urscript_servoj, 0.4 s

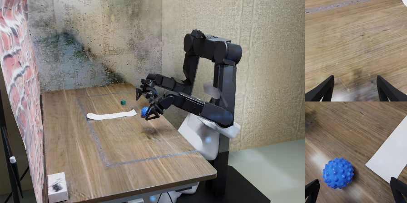R joints -3 13 2 -113 -29 29 72, 384 -143 99, 56 46 -69, 63 -77 0, 96. L joints 15 -23 -31 109 23 18 -61, 455 132 104, 70 -25 -67, -33 -95 1, 59. Camera 997 1682 791, -33 -88 -34, -94 35 0
servoj([-0.0445, 0.2327, 0.0371, -1.9643, -0.5037, 0.5058, 1.2490]) # right
rq_move(10) # right
servoj([0.2621, -0.4001, -0.5343, 1.8965, 0.4100, 0.3058, -1.0654]) # left
rq_move(104) # left

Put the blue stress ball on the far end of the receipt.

servoj([-0.0047, 0.2547, 0.0821, -2.0035, -0.4939, 0.4795, 1.2315]) # right
rq_move(8) # right
servoj([0.2266, -0.4178, -0.5091, 1.9193, 0.3895, 0.3446, -1.0633]) # left
rq_move(100) # left
